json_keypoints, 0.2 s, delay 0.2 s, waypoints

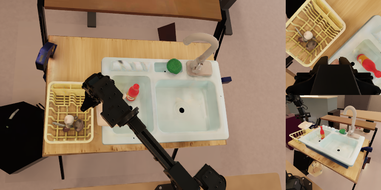R 314 222 171, 12 2 -99, 66 -75 6, 19. Camera 158 244 775, 25 -22 -94, -10 -97 20
{"arm": {"points": [299.7, 218.9, 290.3, 301.1, 236.2, 169.9, 326.8, 207.2, 172.3]}}

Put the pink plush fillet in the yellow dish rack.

{"arm": {"points": [300.6, 255.4, 301.2, 302.7, 269.6, 181.0, 325.0, 245.3, 183.0]}}
